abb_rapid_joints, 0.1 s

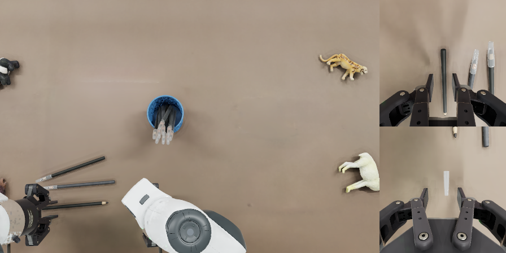R joints 11 22 43 -125 -5 155 -34, 330 117 31, -3 33 -95, 100 1 -3, 50. L joints -8 -24 -4 -166 -16 143 -88, 337 346 35, 1 -14 -99, 100 5 0, 32. Camera 437 13 883, 12 -1 -99, -1 -100 1
T_ROB_R: MoveAbsJ [11.2,22.0,42.8,-125.2,-4.8,155.5,-34.3], vmax, fine, tool0;
T_ROB_R: g_MoveTo 49.6;
T_ROB_L: MoveAbsJ [-8.3,-24.1,-3.7,-166.0,-15.9,142.9,-88.2], vmax, fine, tool0;
T_ROB_L: g_MoveTo 31.9;

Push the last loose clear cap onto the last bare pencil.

T_ROB_R: MoveAbsJ [13.1,21.7,40.9,-124.4,-6.9,154.9,-32.6], vmax, fine, tool0;
T_ROB_R: g_MoveTo 50.3;
T_ROB_L: MoveAbsJ [-9.6,-23.6,-3.2,-165.9,-18.9,143.5,-88.4], vmax, fine, tool0;
T_ROB_L: g_MoveTo 32.4;
